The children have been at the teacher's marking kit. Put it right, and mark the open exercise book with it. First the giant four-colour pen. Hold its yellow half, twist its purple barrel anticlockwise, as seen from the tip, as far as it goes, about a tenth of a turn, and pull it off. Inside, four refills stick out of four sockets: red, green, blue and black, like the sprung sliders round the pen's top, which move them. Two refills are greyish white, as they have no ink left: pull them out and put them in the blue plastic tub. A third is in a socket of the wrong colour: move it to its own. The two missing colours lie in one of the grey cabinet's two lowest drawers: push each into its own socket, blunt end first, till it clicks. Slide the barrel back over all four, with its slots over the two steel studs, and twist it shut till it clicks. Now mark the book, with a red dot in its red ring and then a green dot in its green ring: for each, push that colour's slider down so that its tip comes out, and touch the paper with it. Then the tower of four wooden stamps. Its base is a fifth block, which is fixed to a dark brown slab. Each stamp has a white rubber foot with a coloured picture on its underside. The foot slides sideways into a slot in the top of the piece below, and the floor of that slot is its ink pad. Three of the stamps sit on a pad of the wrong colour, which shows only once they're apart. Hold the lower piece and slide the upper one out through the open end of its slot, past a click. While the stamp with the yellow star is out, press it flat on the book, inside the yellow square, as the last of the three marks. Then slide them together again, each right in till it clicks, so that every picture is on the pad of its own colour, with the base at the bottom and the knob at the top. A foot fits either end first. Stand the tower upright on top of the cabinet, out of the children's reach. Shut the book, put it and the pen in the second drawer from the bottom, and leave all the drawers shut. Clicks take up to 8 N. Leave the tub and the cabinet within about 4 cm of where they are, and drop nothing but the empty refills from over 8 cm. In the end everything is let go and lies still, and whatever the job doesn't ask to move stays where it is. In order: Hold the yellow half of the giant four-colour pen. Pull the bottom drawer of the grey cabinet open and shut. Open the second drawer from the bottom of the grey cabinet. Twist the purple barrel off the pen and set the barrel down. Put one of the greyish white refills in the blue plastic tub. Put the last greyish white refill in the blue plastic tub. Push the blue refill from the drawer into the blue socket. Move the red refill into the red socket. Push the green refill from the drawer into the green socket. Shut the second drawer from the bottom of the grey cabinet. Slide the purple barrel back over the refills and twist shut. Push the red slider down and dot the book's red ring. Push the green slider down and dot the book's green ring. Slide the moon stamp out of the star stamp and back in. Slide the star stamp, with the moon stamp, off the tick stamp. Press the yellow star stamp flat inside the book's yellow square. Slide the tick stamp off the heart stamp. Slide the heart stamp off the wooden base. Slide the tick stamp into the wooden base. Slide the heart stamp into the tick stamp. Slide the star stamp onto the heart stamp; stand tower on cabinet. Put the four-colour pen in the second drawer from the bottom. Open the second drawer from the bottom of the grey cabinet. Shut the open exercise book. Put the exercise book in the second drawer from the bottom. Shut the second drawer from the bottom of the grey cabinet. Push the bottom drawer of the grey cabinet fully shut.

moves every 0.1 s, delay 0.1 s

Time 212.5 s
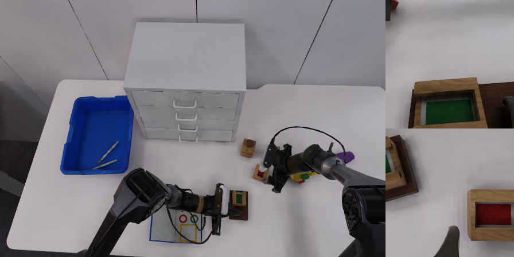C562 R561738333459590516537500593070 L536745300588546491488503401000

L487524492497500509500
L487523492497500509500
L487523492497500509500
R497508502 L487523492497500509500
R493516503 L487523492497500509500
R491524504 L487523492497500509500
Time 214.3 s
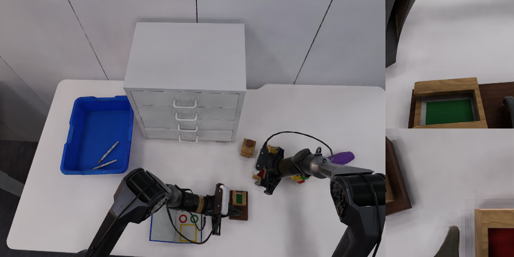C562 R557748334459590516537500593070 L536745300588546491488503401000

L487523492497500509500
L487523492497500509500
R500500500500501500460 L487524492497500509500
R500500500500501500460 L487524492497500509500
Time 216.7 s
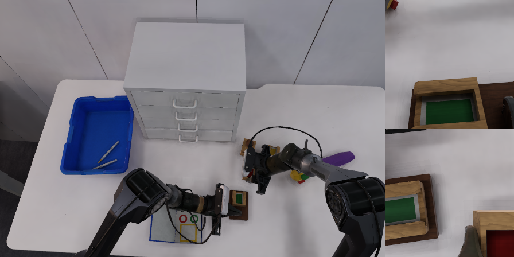C562 R541740331457590507515500599046 L536745300588546491488503401000

R483496489500492500490 L487523492497500509500
R493497496500497500490 L487524492497500509500
R499497500 L487524492497500509500
R500497500 L487523492497500509500
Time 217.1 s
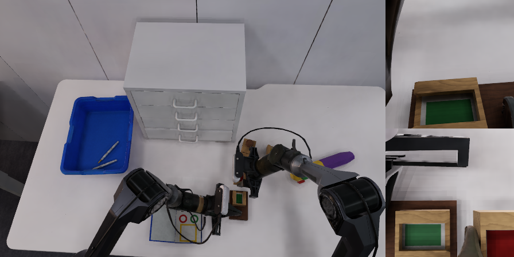C562 R537739328456590504509500600046 L536745300588546491488503401000

R500497500 L487524492497500509500
R500497500 L487523492497500509500
R500497500 L487523492497500509500
R500498500 L487523492497500509500
R499498501 L487523492497500509500
R499499501 L487524492497500509500
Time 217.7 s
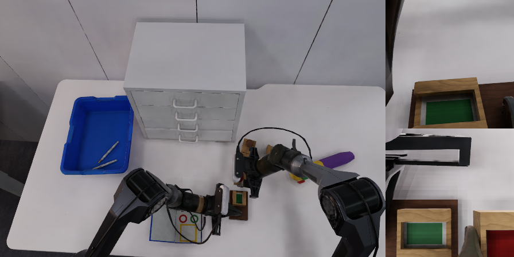C562 R537739328456590504508500600046 L536745300588546491488503401000

R499499501 L487523492497500509500
R499499502 L487523492497500509500
R499499502 L487524492497500509500
L487524492497500509500
L487523492497500509500
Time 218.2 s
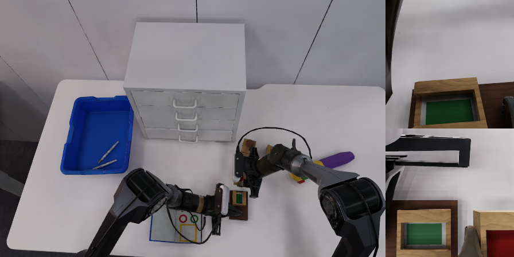C562 R537739328456590504508500600046 L536745300588546491488503401000

L487523492497500509500
L487523492497500509500
R500501498 L487523493497500509500
R500502496 L487523492497500509500
R500502493 L487524492497500509500
R500502491 L487524492497500509500
R500502491 L487523492497500509500
R500502493 L487523492497500509500
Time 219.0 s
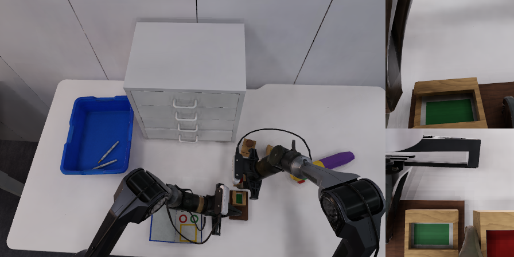C562 R537739326456590503507501600046 L536745300588546491488503401000

R500502494 L487524492497500509500
R500502495 L487523492497500509500
R500502495 L487523492497500509500
R501502496 L487523492497500509500
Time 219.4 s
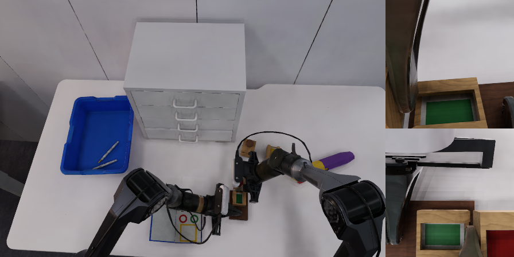C562 R536739324456590503507501600046 L536745300588546491488503401000

R501503496499501500490 L487523492497500509500
R501503497 L487524492497500509500
R500505497 L487524492497500509500
R500506497 L487523492497500509500
R501507496 L487523492497500509500
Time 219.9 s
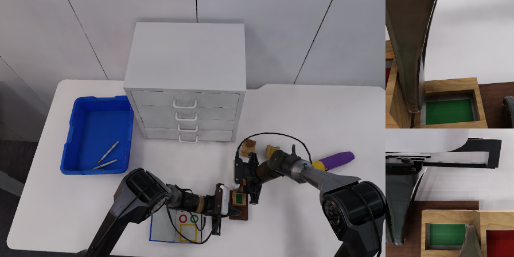C562 R536739323456590502507501600046 L536745300588546491488503401000

R501509496498501500490 L487524492497500509500
R501509495 L487524492497500509500
R501509494 L487523492497500509500
R502506491 L487523492497500509500
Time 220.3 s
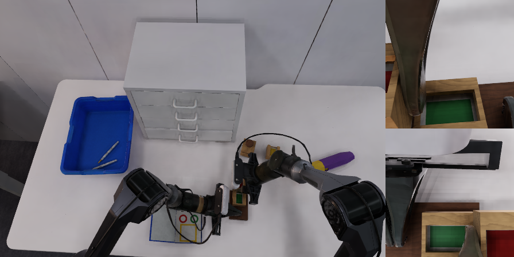C562 R536739323456590503508501600046 L536745300588546491488503401000

R502504487 L487524492497500509500
R501504482 L487524492497500509500
R500501481 L487523492497500509500
R500500483 L487523492497500509500
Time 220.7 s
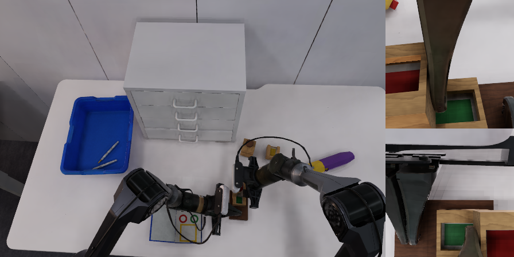C562 R536740319456590501507503600046 L536745300588546491488503401000

R500501485 L487523492497500509500
R500501485502501500490 L487524492497500509500
R500501484 L487524493497500509500
R499502480 L487523493497500509500
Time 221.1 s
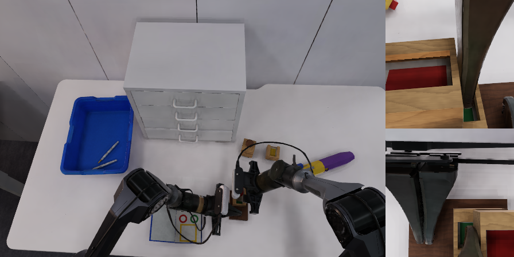C562 R536740316457590505509499600046 L536745300588546491488503401000

R499502477497499501490 L487523493497500510500
R499502479497499501490 L487524493497500510500
R499501483 L486524494497500510500
R499501488 L486523494498500509500
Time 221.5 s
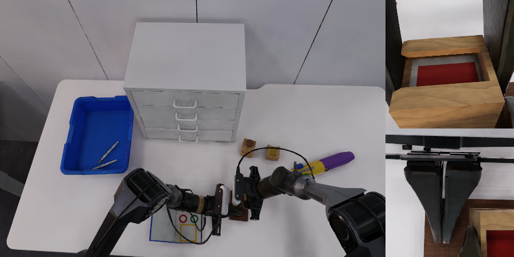C562 R536740312457590504509499600046 L536745300588546490488502401000

R499502491497499500490 L486524494498500509500
R499502495497499500490 L487524494498499510500
R499502500 L486524494498500510500
R498502500 L486524494498500510500
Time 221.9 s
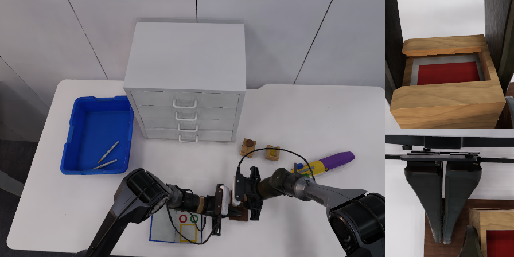C562 R536740312457590505509499600046 L536745300588546490488502401000

R498501499 L486524494498500510500
L486524494498500509500
L486524494498500509500
L486523494498500510500
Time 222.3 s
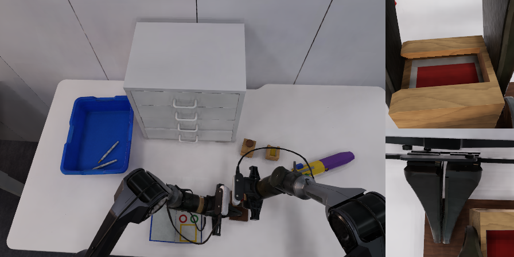C562 R536740312457590503508500600046 L536745300588546490488502401000

L486523494498500510500
L486524494498500509500
L486524494498500509500
L486523494498500510500
L486523494498500510500
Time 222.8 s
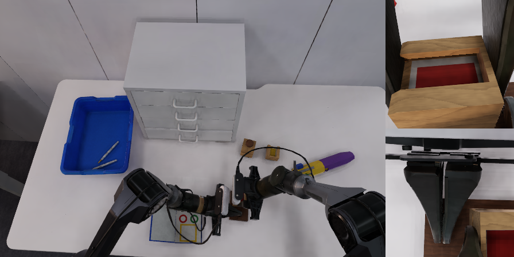C562 R536740312457590503508501600046 L536745300588546490488502401000

L486524494498500509500
L486524494498500509500
R500501499500500500514 L493507498499500505500
R500501499500500500513 L500490501500500500500
R500501499500500500510 L486491500
R502501501 L472491499
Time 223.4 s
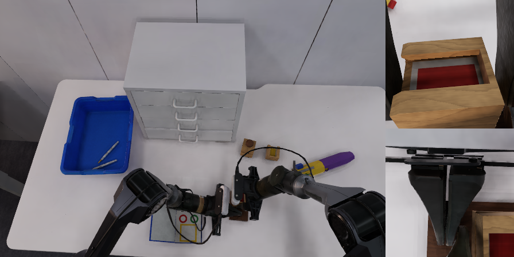C562 R535740311456590502507502600057 L536745300588547490488502401000

R505495502 L461484501
R508490501 L456476504
R515479503502501500500 L474472516501500496500
R520470505504501500500 L494471527501500493500
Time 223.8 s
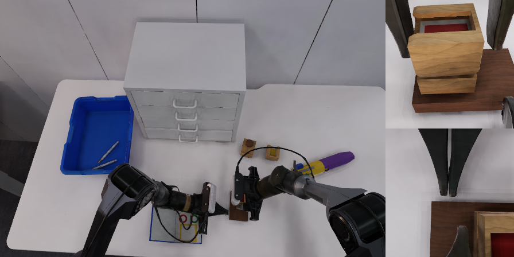C562 R536738311456590501508502600057 L523743301586550491489501401000

R535472524507505500500 L507473531500500492500
R547477541510509499500 L513474533500500491500
R551491558506509497500 L509479521500500493500
R549501565502507496500 L505485509499500495500
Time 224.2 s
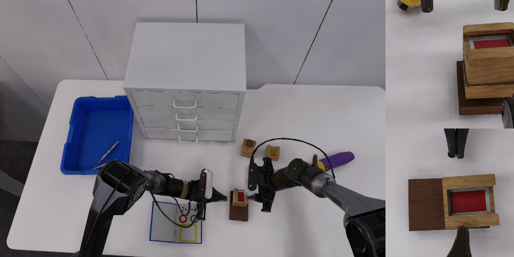C562 R548729322456589512518496598057 L525737313589546493491503400000

R548511566498503496500 L502490500499501496500
R549517563496502497500 L502491499499501496500
R553519559496500498500 L502490499500501496500
R556519556 L502490499500501496500
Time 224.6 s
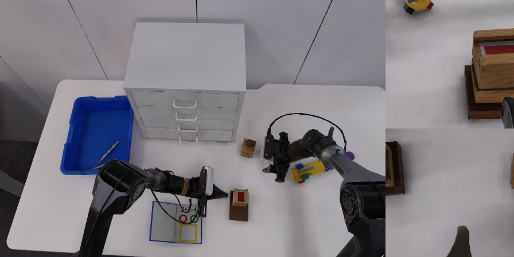C562 R561733342458590511522498598057 L525737313589545493491502400000

R539513534 L502491500
R522507514 L501494500
R508503501 L500495501
R503501498 L500497501
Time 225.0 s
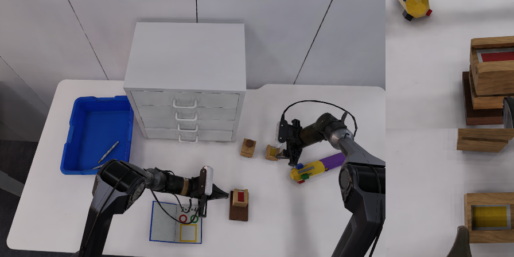C562 R573737353458590510522500598057 L525736313590543492490502400000

R504501499 L500498501
R504501499
R504501500
R503501500
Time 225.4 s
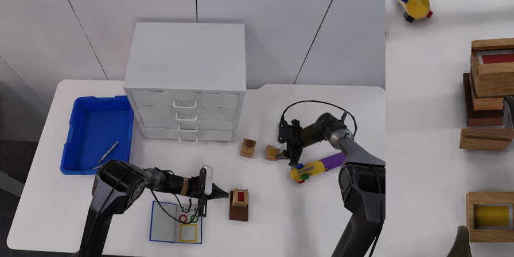C562 R573737353458590509521500598057 L525735313590543492490502400000

R502500500
hold
hold
R497508500500501500512 L500500500500500500540
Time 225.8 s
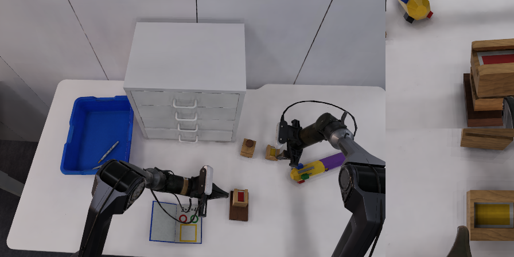C562 R573737353459591509520500598057 L525735313590543492490502400000

R494517500500501500512 L500500501500500500540
R491524501500501500506 L501500501500500500540
R488527502 L502500500500500500539
R487522502 L504501499500500501525
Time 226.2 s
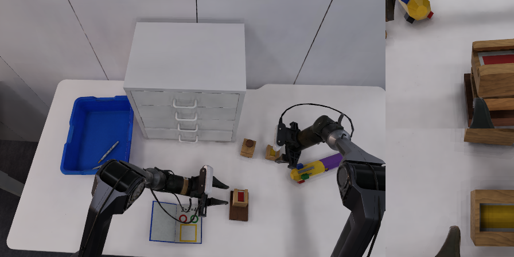C562 R573742353459591508520500598069 L525735313590542492490502400052

R489517502 L506503499500500501510
R492510502 L512505498
R495505502 L516508498
R497502501 L520513498
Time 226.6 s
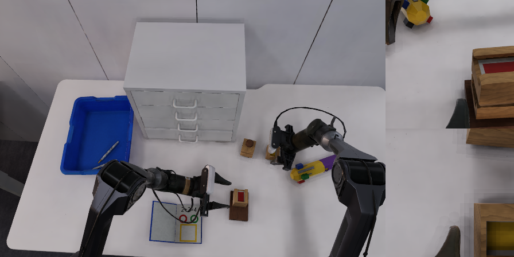C562 R570747353459591508520500598069 L528734313591541492489504401069

R497501501 L521517498
R497501501 L518517499498499502500
R497501501 L514515499498499502500
R497501501 L508512500499498502500
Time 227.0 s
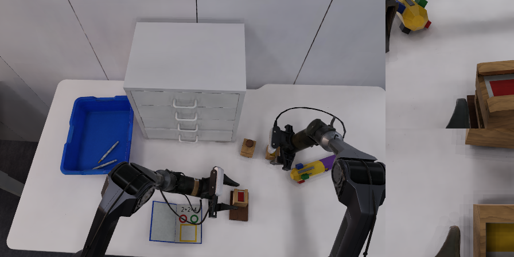C562 R570747354459591509520500598069 L534737312591541491489503401069

R498501500 L503510500499498503500
L501509500499499503500
L500509499
L500508499
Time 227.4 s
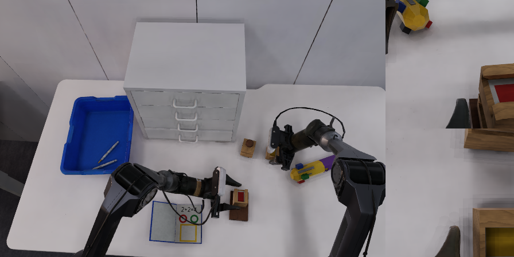C562 R570747354459591509521500598069 L535737312591541492490503401069

L500509498
L500507499
L500505499
hold
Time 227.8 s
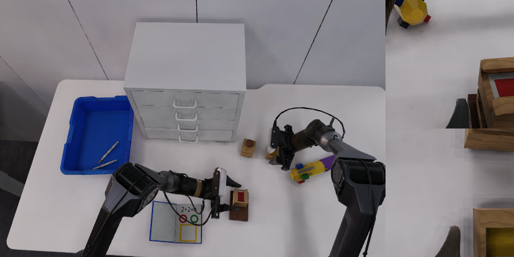C562 R570748354459591509521500598069 L535739312590543492490502401069

hold
hold
hold
R500500500500500500460 L500500500500499500460
R500500500500500500460 L500499500500499500460
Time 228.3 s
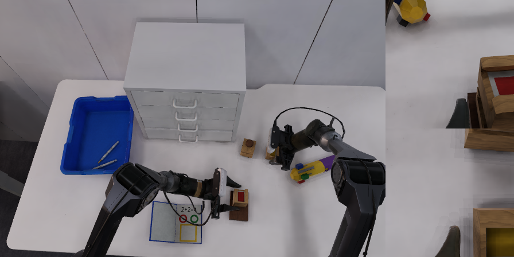C562 R570748354459591509521500598055 L535739312590543492490502401055

R500500500500500500460 L500500500500500500460
R500500500500500500460 L499500499500500500460
R500500500500500500460 L499500500500500500460
R500500500500500500460 L499500500500500500460
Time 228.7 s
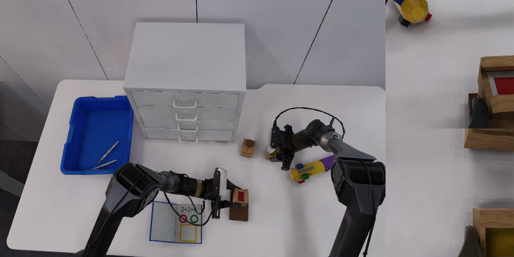C562 R570748354459591509521500598046 L536739312590543492490502400046

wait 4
R500493500
R500485500
R489476486503500498490
R478468473507499496490
R465466459508497495490
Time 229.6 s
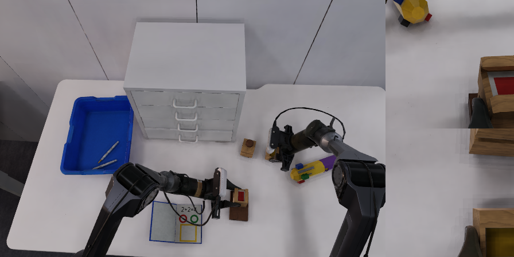C562 R568744351460591510522499598046 L536739312590543492490502400046

R459468453509495496490
R449468458503493500490
R442468465498492503490
R448476472495494504490
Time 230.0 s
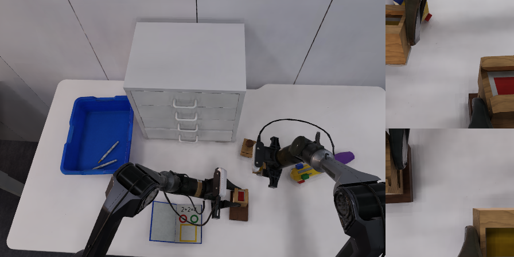C562 R552735336461591512514494599046 L536739312590543492490502400046

R458485473494496503490
R477491484496498502490
R491493493
R499493498
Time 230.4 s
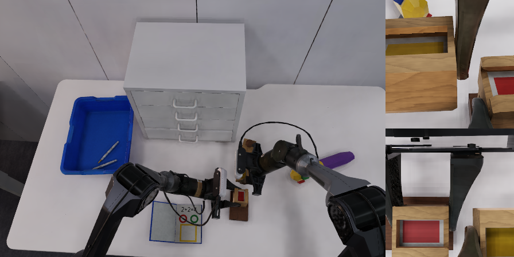C562 R538731328458591504510500600046 L536739312590543492490502400046

R501493500
R501493501
R501494501
R501495501
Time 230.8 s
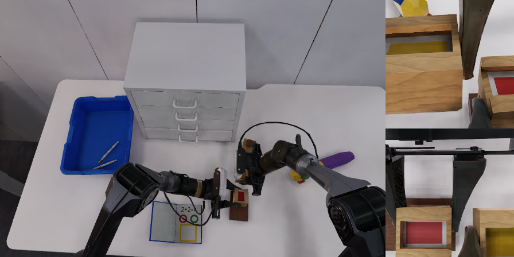C562 R538731327458590504510501600046 L536739312590543492490502400046

R501496501
R500498502
R500499502
hold
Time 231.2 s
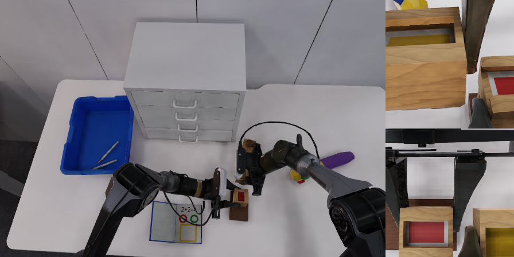C562 R538730327457590504510500600046 L536739312590543492490502400046

hold
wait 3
R500501497501500499490
R500502495
R500502493
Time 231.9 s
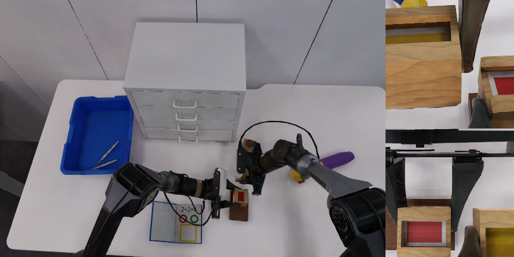C562 R538730328458590504510500600046 L535739312590543492490502400046

R500502492
R499502492
R498502493
R498501493
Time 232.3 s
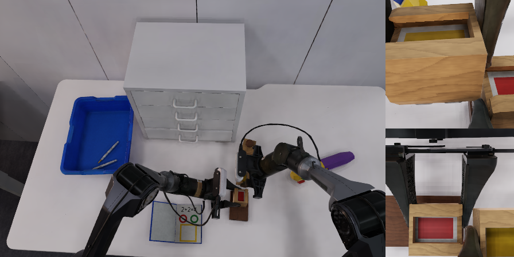C562 R539730325458591503509501600046 L535739312590543492490502400046

R498501493
R498501493501501499490
R498501494
R498502495500501500490
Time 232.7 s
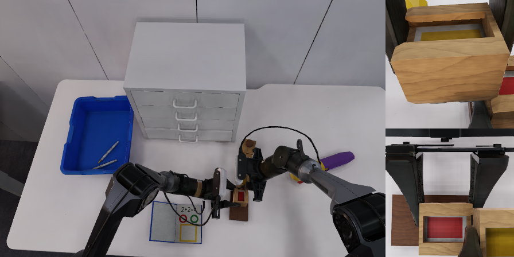C562 R538730323459591503510501600046 L535739312590543492490502400046

R499503496499500500490
R499505496
R499506496
R499507497
R499509496
R498508494
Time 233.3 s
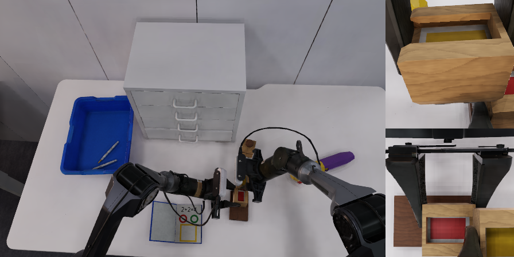C562 R538730322459591504510501599046 L535739312590543492490502400046

R498508494498500500490
R498505491
R498503488
R498502484
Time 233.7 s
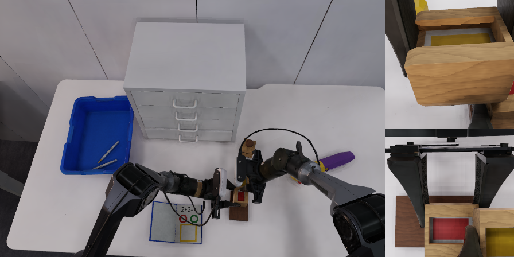C562 R538731322459591504510501599046 L535739312590543492490502400046

R497501480
R498502478
R499503477499501500490
R499503477 L500500502
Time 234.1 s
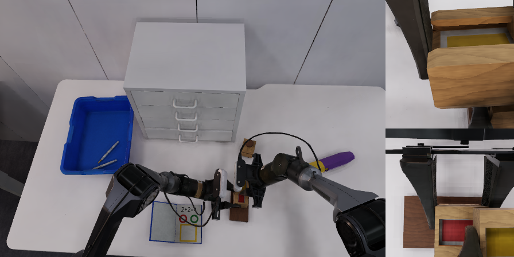C562 R538730317459591504510500600046 L536739311590542491489502401046

R499503480 L500500502
R500503481 L499501502
R500503480 L499500503
R500503478497499500490 L499500503
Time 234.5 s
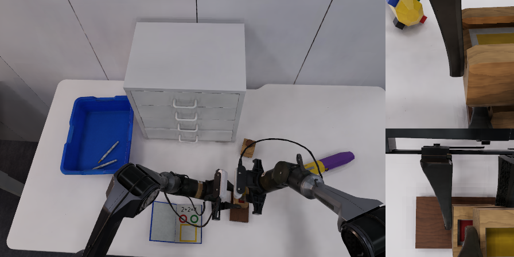C562 R538730314459591507511498599046 L536739310590542491489502401046

R499504477496498500490 L499501504
R499504480495498500490 L498501505
R498504483495498500490 L498501505
R498503488495498500490 L498501506
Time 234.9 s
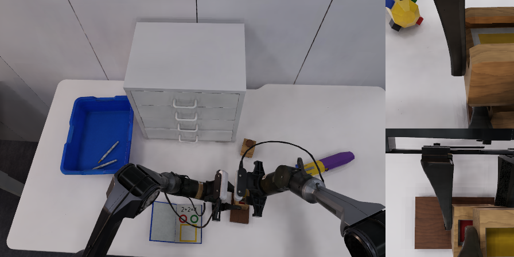C562 R538730313459591509512496599046 L536739310590542490488502401046

R498503493496498500490 L498501506
R497503492496498500490 L498501505
R498503491496498500490 L499501504
R499504489495498500490 L500501502
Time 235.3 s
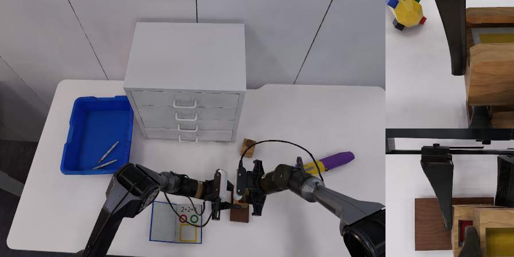C562 R538730314459591509512496599046 L536739311590542491489502401046

R499504489495498500490
R499504488495498500490
R499504488495498500490
R499504488495498500490
R499504489495498500490
R499503490496499500490
R500502494
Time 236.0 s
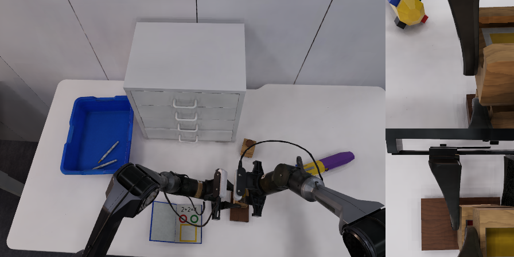C562 R537730313459591506511499599046 L536739311590543491490502401046

R500502496
R501502499
R501502500 L501500498
R501502500 L501500498
R501502500 L501500498
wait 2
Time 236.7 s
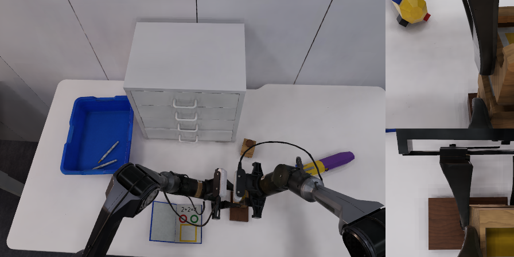C562 R537730311458591504511500599046 L536739312590543492490502400046

hold
hold
R501501500500500500526 L500499499500501499525
R501500500500500500526 L501499499500501499525
